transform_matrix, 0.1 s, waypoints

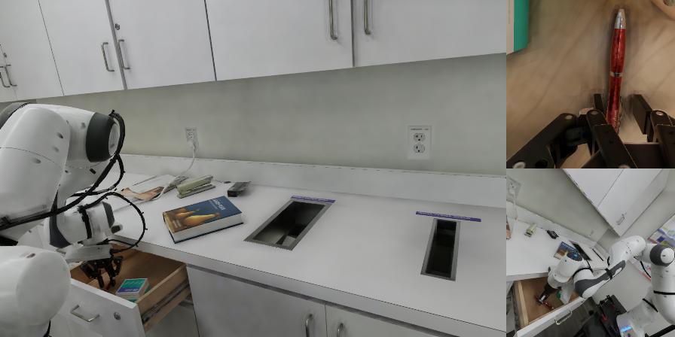R 432 430 -139, 0 0 -100, -55 83 0, 36. Camera -144 -560 506, 81 51 -28, 50 -86 -11
matrix: -0.832 -0.555 0.003 0.432 -0.555 0.832 -0.003 0.430 -0.001 -0.004 -1.000 -0.139; gripper: 0.036

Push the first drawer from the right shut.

matrix: -0.835 -0.550 -0.002 0.418 -0.550 0.835 -0.003 0.419 0.004 -0.001 -1.000 -0.081; gripper: 0.035
